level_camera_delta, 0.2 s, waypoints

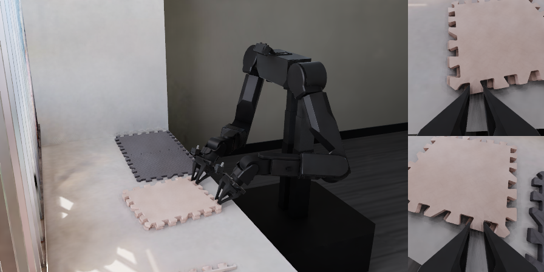R -35 778 1607, -52 70 -48, -68 0 73, 24. L 57 779 1444, -66 71 -23, -32 1 95, 24. Base. Camera 801, 0 34 94, 100 0 0

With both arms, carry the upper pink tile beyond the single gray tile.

R500495500500500500476 L500494499500500500476 B500500500
